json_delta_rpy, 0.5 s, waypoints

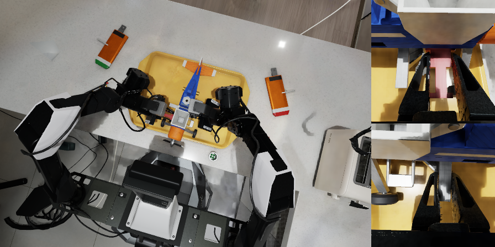R 383 -38 41, 2 62 -78, 100 -3 0, 13. L 344 43 57, -4 -84 -54, -100 4 2, 22. Camera 275 -35 810, 8 3 -100, 29 -96 -1

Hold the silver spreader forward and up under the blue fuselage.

{"right": {"position": {"x": 0.7, "y": 1.8, "z": 0.6}, "rotation": {"roll": 0.3, "pitch": 0.2, "yaw": 0.0}, "grip": 0.28}, "left": {"position": {"x": 0.8, "y": -1.6, "z": 0.0}, "rotation": {"roll": -0.1, "pitch": -0.4, "yaw": 0.2}, "grip": 0.36}}
